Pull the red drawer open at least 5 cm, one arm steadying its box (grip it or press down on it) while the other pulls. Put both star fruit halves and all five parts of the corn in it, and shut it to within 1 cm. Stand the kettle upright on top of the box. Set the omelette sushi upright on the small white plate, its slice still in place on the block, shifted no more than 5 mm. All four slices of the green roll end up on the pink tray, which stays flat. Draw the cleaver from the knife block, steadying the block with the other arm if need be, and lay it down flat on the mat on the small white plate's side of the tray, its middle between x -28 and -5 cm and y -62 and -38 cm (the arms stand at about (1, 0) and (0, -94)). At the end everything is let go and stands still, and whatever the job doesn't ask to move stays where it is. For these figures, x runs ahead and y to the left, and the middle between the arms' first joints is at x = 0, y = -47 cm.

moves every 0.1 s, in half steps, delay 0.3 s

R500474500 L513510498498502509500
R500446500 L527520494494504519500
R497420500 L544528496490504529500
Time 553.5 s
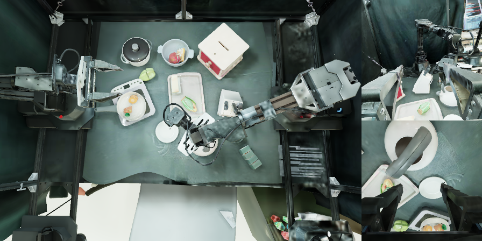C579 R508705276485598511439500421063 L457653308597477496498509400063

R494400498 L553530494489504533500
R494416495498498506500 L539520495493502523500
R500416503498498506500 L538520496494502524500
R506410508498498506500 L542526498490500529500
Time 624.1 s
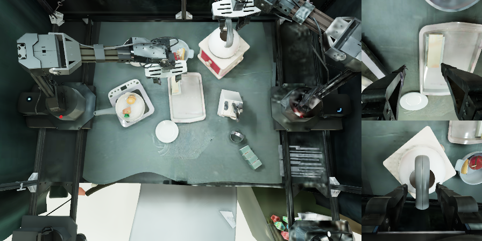C579 R541682370498600500401498489053 L488717331502600501599498512054

R506418484501498501500 L516560501
R506422481 L507550501
R513442458503494503500 L503528497
R519464437503488503500 L501510499
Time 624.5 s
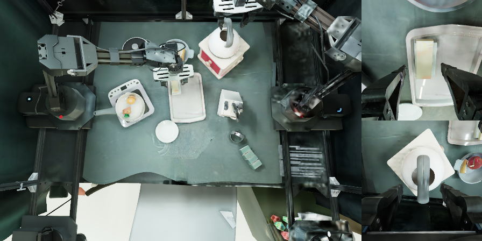C579 R542676369499600499401499489063 L493727332501600501599499511054

R521476422503486503500
R524488419501486501500
R524492425501488501500
R522494434501490501500
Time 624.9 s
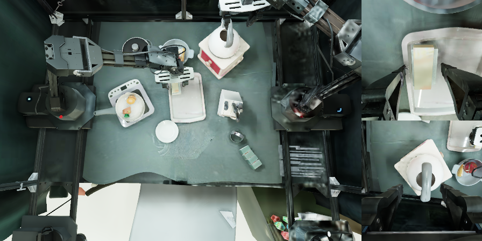C579 R545668362499600499401499485063 L493732332501600501599498511054

R517496448501492501500
R514498457501494501500
R511498464501494501500
R508498470
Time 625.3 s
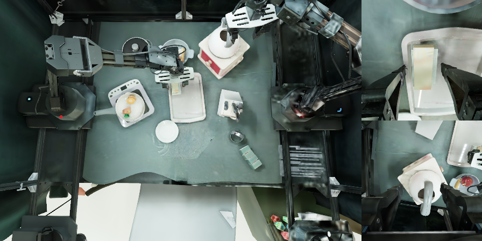C579 R550666349499600500403499477063 L494732332502600501599498511054

R507498474
R506498478500496500500
R505498480
R506500478
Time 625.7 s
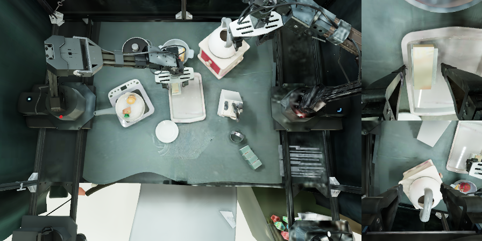C579 R551666344498600500403498475063 L494732331501600501599498511054

R506500478500496500500
R505500483
R502500489
R501500493
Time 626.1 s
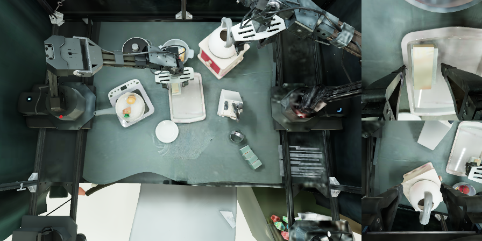C579 R552666341498600500404498473063 L494732331501600501599498511054

R498500496
R498500496
R497498495
R498498496
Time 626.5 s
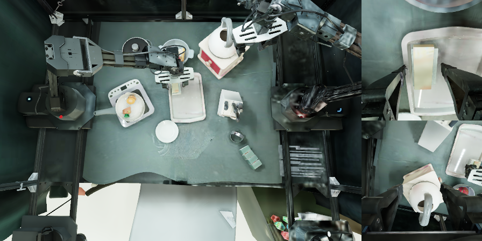C579 R553666340498600500404498472063 L493732331501600501599498511054

R498500496
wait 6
L500500500499500499495
L500500500499500499495
L501498499499500499490
L501500499500500500490
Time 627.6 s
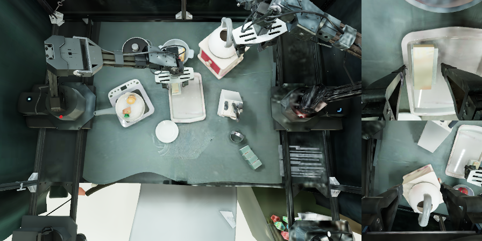C579 R553666339498600500404498472063 L493732331501600501599498511054

L500500500500500500490
L500498500501500499490
L500500500500500500490
L499498501500500500490
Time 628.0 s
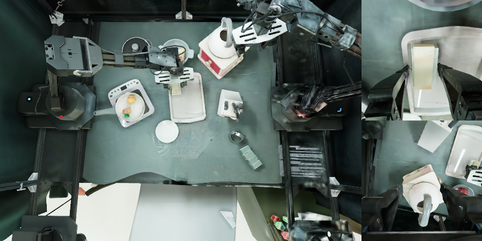C579 R553666339498600500404498472063 L493733331502600501599498511041

L500498500500500500495
L500500500500500500495
R504508477 L500500500500500500495
R509514454500496500500 L500498500500500500505
